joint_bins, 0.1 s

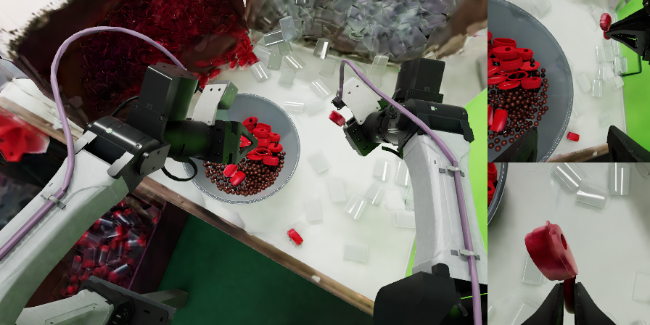R joints 8 125 115 -56 -17 -48, 507 -111 152, 34 34 -88, 84 -54 11, 7. L joints -10 84 71 -38 28 -23, 367 85 235, 47 -56 -68, -12 -80 59, 50. Camera 153 1 752, 32 12 -94, 33 -94 -1

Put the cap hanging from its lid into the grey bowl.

131 129 136 113 110 151 0 128 128 128 128 128 128 142
